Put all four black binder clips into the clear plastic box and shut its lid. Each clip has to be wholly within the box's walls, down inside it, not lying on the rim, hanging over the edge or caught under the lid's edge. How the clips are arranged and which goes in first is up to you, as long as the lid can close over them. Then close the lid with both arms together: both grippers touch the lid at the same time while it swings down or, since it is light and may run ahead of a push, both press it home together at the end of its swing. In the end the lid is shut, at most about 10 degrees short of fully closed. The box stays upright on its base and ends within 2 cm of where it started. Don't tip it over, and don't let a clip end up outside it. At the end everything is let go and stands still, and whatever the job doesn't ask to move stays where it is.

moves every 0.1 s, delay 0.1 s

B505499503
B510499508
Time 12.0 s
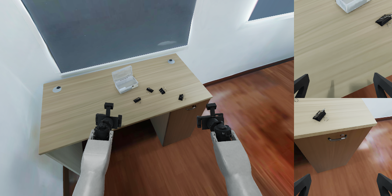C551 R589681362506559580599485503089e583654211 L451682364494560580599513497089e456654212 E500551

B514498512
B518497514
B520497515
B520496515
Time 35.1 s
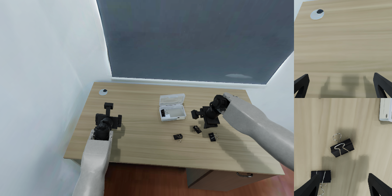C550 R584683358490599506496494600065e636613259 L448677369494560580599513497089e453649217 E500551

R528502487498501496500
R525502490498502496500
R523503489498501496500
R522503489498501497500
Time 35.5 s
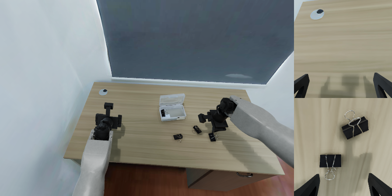C550 R594684354496600503498497600065e641610255 L448677369494560580599513497089e453649217 E500551

R520503489498501497500
R516502492498501498500
R511504495
R507506496499500499500
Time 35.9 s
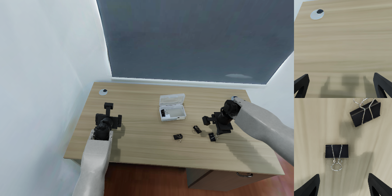C550 R600685351499600501499499600065e643609253 L448677369494560580599513497089e453649217 E500551

R506507496
R506506497
R506505497499500499500
R504506498
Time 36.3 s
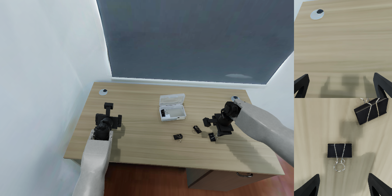C550 R601688349500600500499500600065e643609253 L448677369494560580599513497089e453649217 E500551

R504506499
R502504500
hold
hold
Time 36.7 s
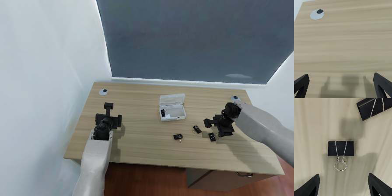C550 R603689349501600499499501600065e643609252 L448677369494560580599513497089e453649217 E500551

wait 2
R498506499
R497512498
R496521496
R496524495
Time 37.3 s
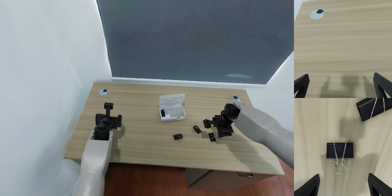C550 R602693349501600500499500600065e642611252 L448677369494560580599513497089e453649217 E500551

R497522496500499500500
R498514497
R499511499
R500510500
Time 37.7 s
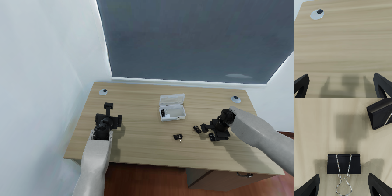C550 R601700347501600500498500600065e640613252 L448677369494560580599513497089e453649217 E500551

R500509501
R499508499
R499508499
R500507499
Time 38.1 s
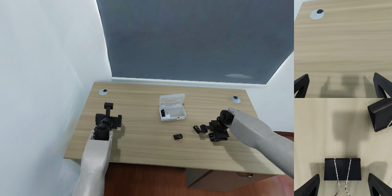C550 R601703348501600500498500600065e638615252 L448677369494560580599513497089e453649217 E500551

R500507499
R500506500
R500504500
hold
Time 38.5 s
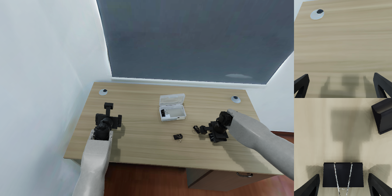C550 R601705348501600500498500600065e637615252 L448677369494560580599513497089e453649217 E500551

hold
hold
R500500500500500500476
R500500500500500500476
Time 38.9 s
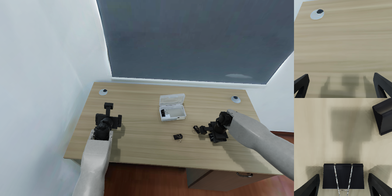C550 R601705348501600500498500600055e637615252 L448677369494560580599513497089e453649217 E500551

R500500500500500500487
R500500500500500500493
R500500500500500500492
R500500500500500500492
R500495500
R500489500
R501476500
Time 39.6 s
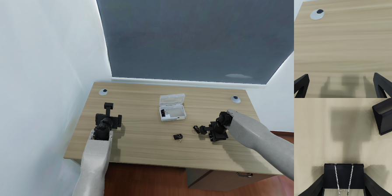C550 R600704348500600500497500600049e638615252 L448677369494560580599513497089e453649217 E500551

R502465500
R498461506502501500490
R492462512503501501490
R480472517504499501490
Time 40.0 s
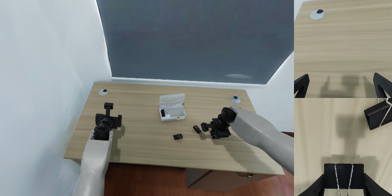C550 R599692349500600501498499600049e640612252 L448677369494560580599513497089e453649217 E500551

R472481519504499501490
R468487518504499501490
R465489518503498502490
R466488519504498502490
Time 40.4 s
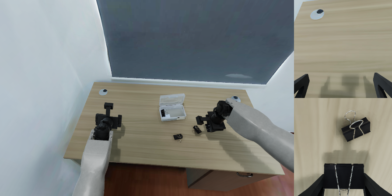C550 R588686355499600506496494600049e637613257 L448677369494560580599513497089e453649217 E500551

R466487522505499502490
R479491514503500501490
R479493515503500501490
R475494517504499501490
